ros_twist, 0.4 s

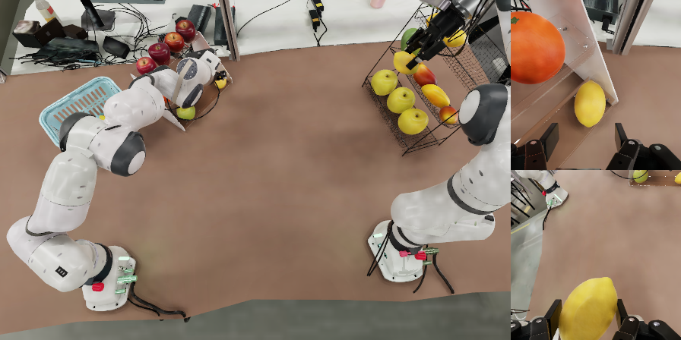R 475 -538 440, -32 63 -71, 89 -7 -46, 62. L 752 99 116, 56 -17 -81, -2 -98 19, 68. Camera -160 -21 1158, 40 -2 -92, -9 -100 -2

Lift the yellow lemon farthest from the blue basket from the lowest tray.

right_twist: {linear: {x: -0.018, y: -0.140, z: 0.012}, angular: {x: -0.37, y: -0.22, z: 0.25}}
right_gripper: {position: 0.022}
left_twist: {linear: {x: 0.027, y: -0.002, z: -0.050}, angular: {x: 0.02, y: -0.02, z: -0.01}}
left_gripper: {position: 0.068}
